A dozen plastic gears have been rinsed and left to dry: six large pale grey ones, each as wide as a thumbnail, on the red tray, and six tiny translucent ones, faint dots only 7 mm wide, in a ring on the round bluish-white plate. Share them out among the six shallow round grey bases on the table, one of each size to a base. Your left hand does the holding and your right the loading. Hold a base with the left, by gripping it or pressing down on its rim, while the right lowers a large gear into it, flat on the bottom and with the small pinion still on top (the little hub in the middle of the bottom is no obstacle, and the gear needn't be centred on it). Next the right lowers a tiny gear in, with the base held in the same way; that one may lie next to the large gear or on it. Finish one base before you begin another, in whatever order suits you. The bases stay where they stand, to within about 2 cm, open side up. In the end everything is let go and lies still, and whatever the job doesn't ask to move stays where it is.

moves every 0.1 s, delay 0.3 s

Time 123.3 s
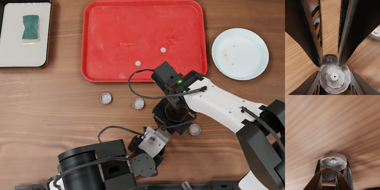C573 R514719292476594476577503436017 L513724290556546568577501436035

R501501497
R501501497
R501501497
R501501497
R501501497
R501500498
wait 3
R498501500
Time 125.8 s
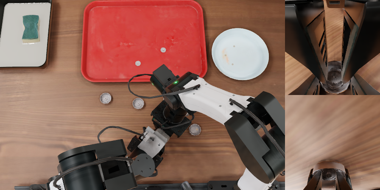C573 R512724289474591468576499435017 L512724290556546569577501436035

hold
R500500500500500500514
L500501499
R500500501500500500496
hold
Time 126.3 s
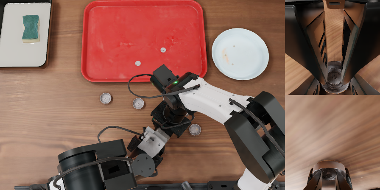C573 R512724289474591468576499435019 L512724290556546569577501436035

R500494504503500500500
R500487507506500501500
R507477515508500503500
R514467522510500504500
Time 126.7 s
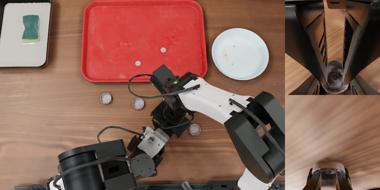C573 R512724289474591468576499435018 L512724290556546569577501437035

R513473519508500504500
R518477527509499503500
R522479532509498501500
R526476538511498501500
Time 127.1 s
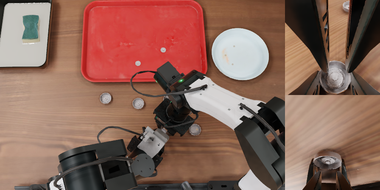C573 R514719290472592471576502435018 L512724290556546569577501437035

R527477543513497500500
R530480543513497498500
R531483541513496497500
R533486540512496496500
